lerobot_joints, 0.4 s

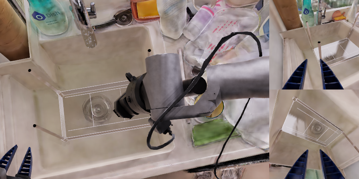R joints -98 -48 86 -107 99 -57 -38, 386 11 90, 18 25 -95, -56 82 11, 28. L joints 58 61 16 -143 -154 -5 -113, 295 293 119, 85 -31 -42, -34 -94 1, 31. Camera 188 22 910, 26 -5 -96, -19 -98 0
{"right_j1.pos": -97.6, "right_j2.pos": -48.1, "right_j3.pos": 86.0, "right_j4.pos": -107.2, "right_j5.pos": 98.7, "right_j6.pos": -57.5, "right_j7.pos": -37.5, "right_grip.pos": 27, "left_j1.pos": 58.2, "left_j2.pos": 60.7, "left_j3.pos": 16.4, "left_j4.pos": -143.3, "left_j5.pos": -153.9, "left_j6.pos": -5.2, "left_j7.pos": -113.0, "left_grip.pos": 30}

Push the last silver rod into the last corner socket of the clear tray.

{"right_j1.pos": -95.4, "right_j2.pos": -54.0, "right_j3.pos": 85.2, "right_j4.pos": -103.7, "right_j5.pos": 94.2, "right_j6.pos": -60.2, "right_j7.pos": -41.3, "right_grip.pos": 22, "left_j1.pos": 58.2, "left_j2.pos": 60.7, "left_j3.pos": 16.4, "left_j4.pos": -143.3, "left_j5.pos": -153.9, "left_j6.pos": -5.2, "left_j7.pos": -113.0, "left_grip.pos": 30}
